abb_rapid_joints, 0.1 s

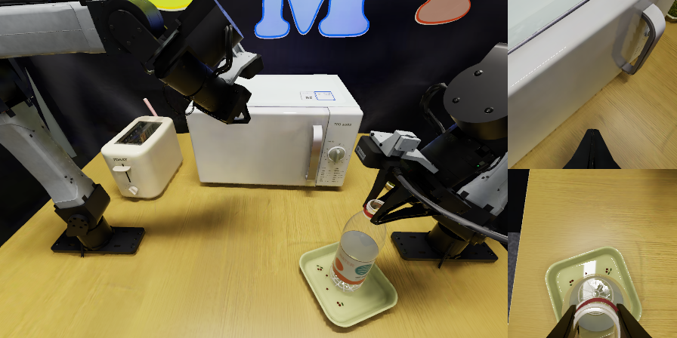R joints 119 58 61 -61 14 20, -82 -163 218, -3 57 -82, 100 7 1, 25. L joints -84 82 84 -54 -28 -30, 117 45 275, 52 -50 -69, -69 -72 0, 0. Camera -326 6 483, 79 4 -61, 4 -100 -2
T_ROB_R: MoveAbsJ [118.7,58.1,61.4,-61.3,14.2,20.5], vmax, fine, tool0;
T_ROB_R: g_MoveTo 25.3;
T_ROB_L: MoveAbsJ [-83.7,82.0,84.0,-53.6,-27.8,-30.3], vmax, fine, tool0;
T_ROB_L: g_MoveTo 0.0;

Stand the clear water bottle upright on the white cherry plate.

T_ROB_R: MoveAbsJ [118.7,57.7,60.7,-60.4,13.3,20.0], vmax, fine, tool0;
T_ROB_R: g_MoveTo 20.2;
